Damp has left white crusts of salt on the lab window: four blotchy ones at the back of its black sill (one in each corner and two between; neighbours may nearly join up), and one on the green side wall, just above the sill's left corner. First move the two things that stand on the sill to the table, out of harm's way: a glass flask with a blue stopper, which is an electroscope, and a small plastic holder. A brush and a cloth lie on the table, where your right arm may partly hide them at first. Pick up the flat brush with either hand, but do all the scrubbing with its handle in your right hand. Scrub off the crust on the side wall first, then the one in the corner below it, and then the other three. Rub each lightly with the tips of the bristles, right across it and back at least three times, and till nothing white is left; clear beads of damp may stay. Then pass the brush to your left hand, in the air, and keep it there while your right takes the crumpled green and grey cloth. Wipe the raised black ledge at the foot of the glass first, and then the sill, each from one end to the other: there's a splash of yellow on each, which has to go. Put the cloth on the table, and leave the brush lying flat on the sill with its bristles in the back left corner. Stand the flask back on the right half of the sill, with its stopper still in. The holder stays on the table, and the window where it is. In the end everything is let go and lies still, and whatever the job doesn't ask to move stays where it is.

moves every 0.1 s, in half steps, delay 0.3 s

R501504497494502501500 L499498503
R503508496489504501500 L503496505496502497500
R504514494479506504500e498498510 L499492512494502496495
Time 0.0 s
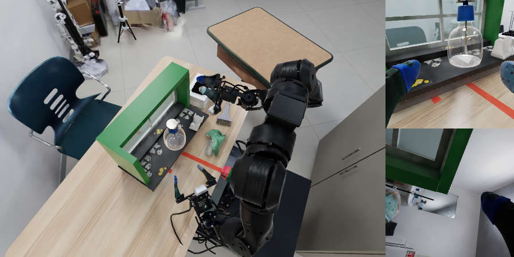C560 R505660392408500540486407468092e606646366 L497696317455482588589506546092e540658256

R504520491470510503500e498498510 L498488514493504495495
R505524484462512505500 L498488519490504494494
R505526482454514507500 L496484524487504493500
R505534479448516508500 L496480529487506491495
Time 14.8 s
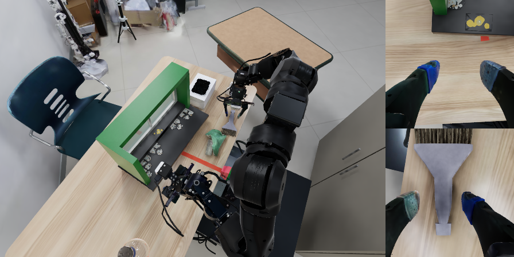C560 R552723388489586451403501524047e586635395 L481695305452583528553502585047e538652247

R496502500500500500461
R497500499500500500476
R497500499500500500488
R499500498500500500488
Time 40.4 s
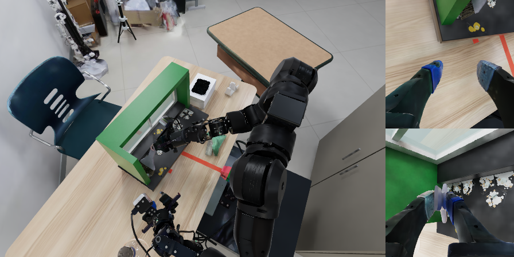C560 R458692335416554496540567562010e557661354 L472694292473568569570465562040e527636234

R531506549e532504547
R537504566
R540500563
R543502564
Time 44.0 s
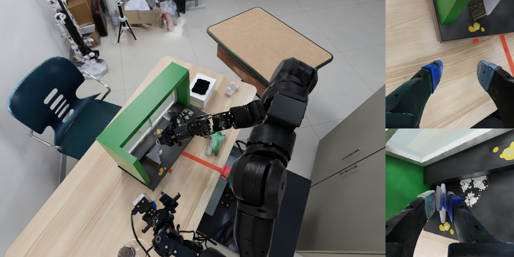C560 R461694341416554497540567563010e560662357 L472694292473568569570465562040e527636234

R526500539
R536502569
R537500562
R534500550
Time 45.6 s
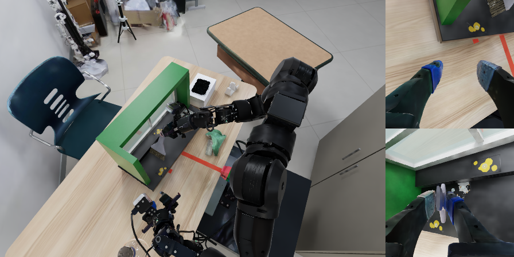C560 R468689351420560502544558569010e564661364 L472694292473568569570465562040e527636234

hold
hold
hold
hold
R495498489507500496491
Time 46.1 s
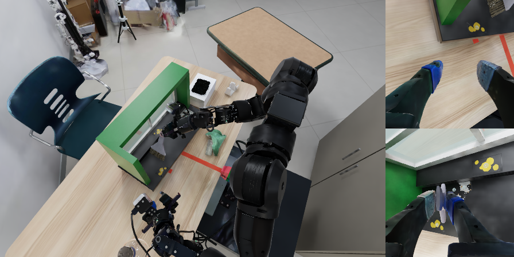C560 R467689350420559501544558568010e563661363 L472694292473568569570465562040e527636234

R490498480516500492491
R490506480511498495491
R494518492
R517520530e524504495
R534508555e544504507
R532502551
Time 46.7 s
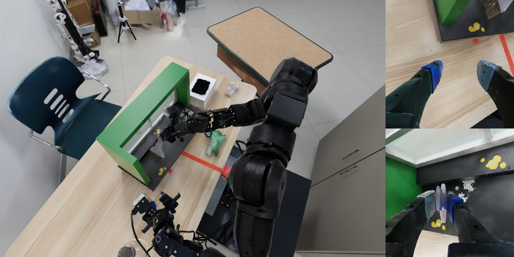C560 R466689347421562504546553572010e562661360 L472694292473568569570465562040e527636234

R532500551
R538500555
R534500550e537498506
R499500498e500506473
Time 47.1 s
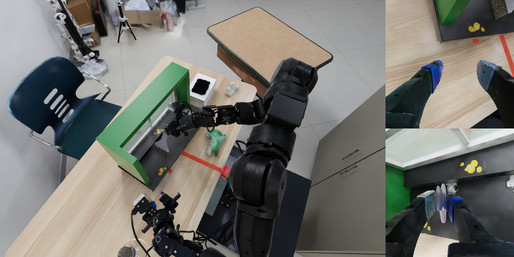C560 R471691355422562505546552572010e567662361 L472694292473568569570465562040e527636234

R472502452
R470502444
R469500455
R464500451
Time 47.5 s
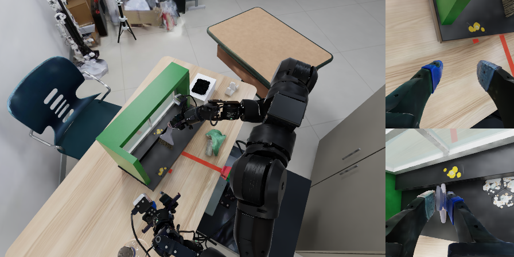C560 R474691360422562507547552572010e571662361 L472694292473568569570465562040e527636234

R470502453e468500462
R501500502e504502489
R529502550
R532502556
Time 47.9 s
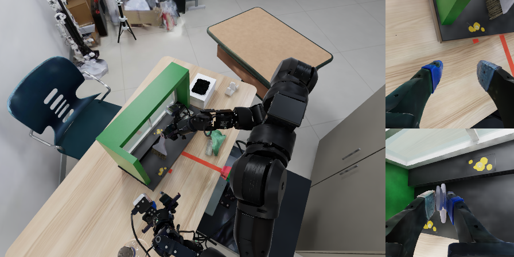C560 R467691348421562505546552572010e565663355 L472694292473568569570465562040e527636234

R534500550
R539500552
R533502553
R498500501e497502486
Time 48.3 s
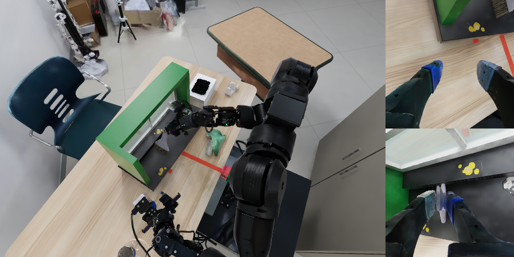C560 R471691356421562506546552572010e568663356 L472694292473568569570465562040e527636234

R470500453e470506461
R469500446
R468500453
R463500449
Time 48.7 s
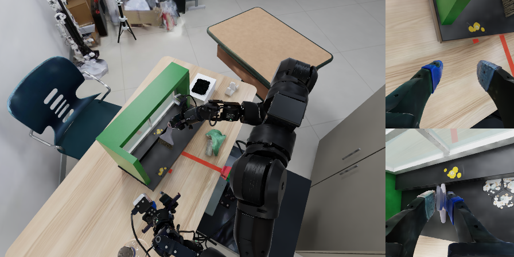C560 R474691360422562507547551572010e571662357 L472694292473568569570465562040e527636234

R469500451
R503500501
R529500550
R531500558
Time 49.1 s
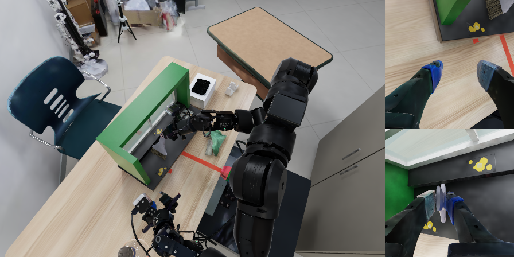C560 R467691347422562504546553572010e565663352 L472694292473568569570465562040e527636234

R532500547
R537500553
R532500551
R498500501
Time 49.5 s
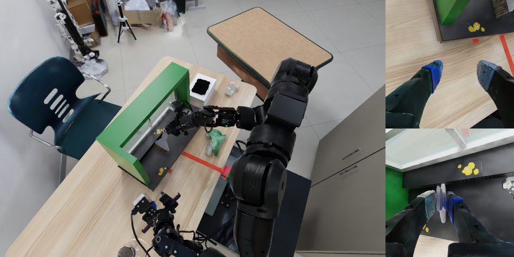C560 R472691356421562505545552572010e568663355 L472694292473568569570465562040e527636234

R472502452
R469500446
R470500453
R463500449
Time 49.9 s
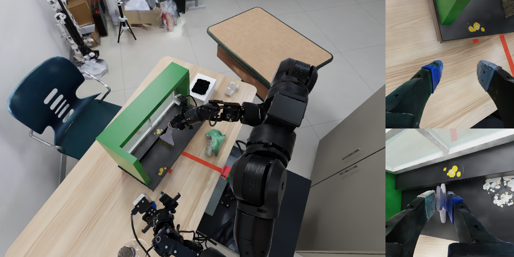C560 R474691360422562506547552572010e571663356 L472694292473568569570465562040e527636234

R469500451
R501500502
R528500548
R530500556
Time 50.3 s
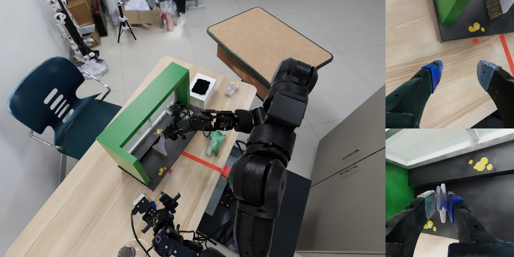C560 R467691347422562504546553572010e565663352 L472694292473568569570465562040e527636234

R528500542
R528500538
R528500542
R521500534
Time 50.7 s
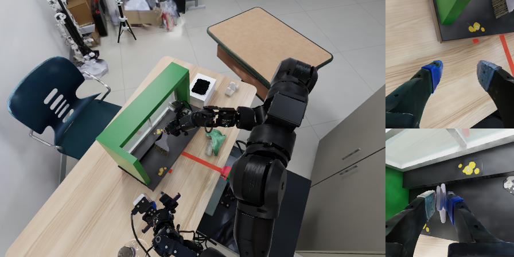C560 R471691355422562506546552572010e568663354 L472694292473568569570465562040e527636234

R513500518
R501480502510500493491
R495458489520500486491
R491464491514498493491e477502494
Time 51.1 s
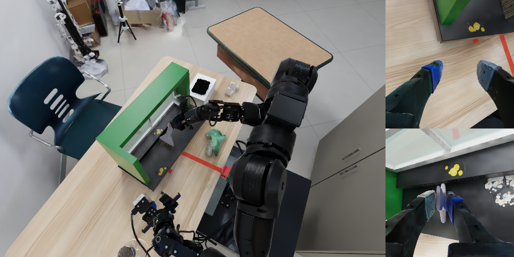C560 R475691362422562506546552572010e571663357 L472694292473568569570465562040e527636234

R490478498506498504491e491502487
hold
hold
hold
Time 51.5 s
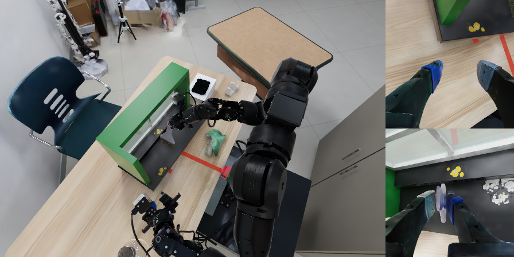C560 R475686361425565511548543576010e569662358 L472694292473568569570465562040e527636234

hold
R508500512506500495491
R515500522514500488491
R520494532522500485491
R519486538523498484491e493498504
R516486537522498485491e494502492
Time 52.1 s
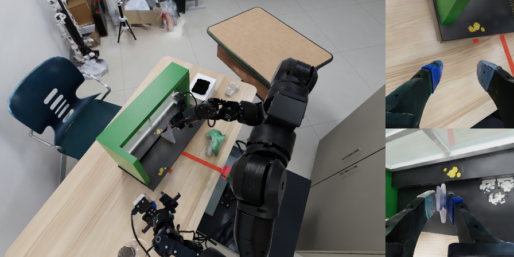C560 R476687362428568513551539577010e569662358 L472694292473568569570465562040e527636234

R514490529517500489491
R509506513508500494491
R501514506
R515514526e518504478
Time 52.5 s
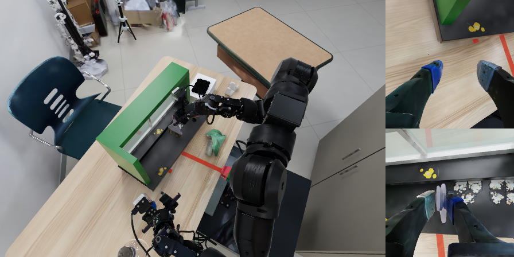C560 R481686369436573524554520582010e568662360 L472694292473568569570465562040e527636234

R533508548e533502486
R536502554
R536498554
R539498556
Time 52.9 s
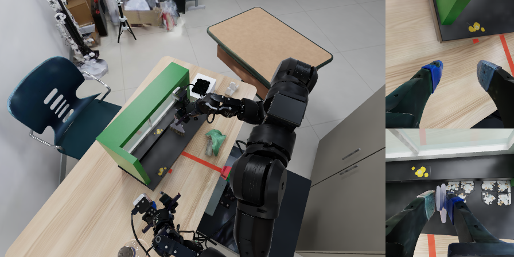C560 R483688373437574525553517583010e570662359 L472694292473568569570465562040e527636234

R537500556
R502500504e501502488
R472500458e473510469
R464500440
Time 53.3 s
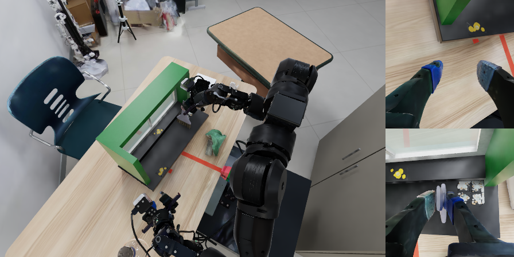C560 R490688384437574525554518582010e575662361 L472694292473568569570465562040e527636234

R463498447
R459500444
R461498444
R498498496
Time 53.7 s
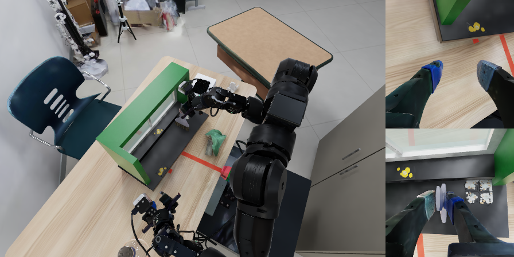C560 R487688378437574526554517582010e573662357 L472694292473568569570465562040e527636234

R528498544
R536498560
R533498553
R537500556
